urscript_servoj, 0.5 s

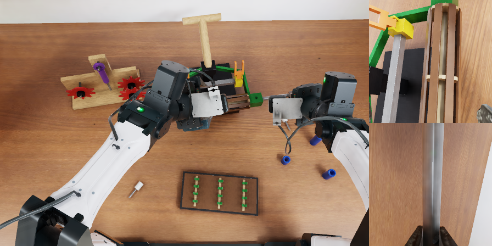R joints -5 87 51 -11 -13 -99, 404 -239 129, 69 18 -70, 70 10 71, 10. L joints -27 89 68 -25 18 53, 357 1 193, 44 -58 -68, -89 -17 -43, 73. Camera 25 41 881, 37 2 -93, 0 -100 -2
servoj([-0.0851, 1.5116, 0.8907, -0.1907, -0.2337, -1.7253]) # right
rq_move(228) # right
servoj([-0.4790, 1.5599, 1.1931, -0.4334, 0.3074, 0.9263]) # left
rq_move(53) # left

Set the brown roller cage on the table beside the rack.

rq_move(255) # right
servoj([-0.5123, 1.6218, 1.1657, -0.3583, 0.3043, 0.9458]) # left
rq_move(52) # left
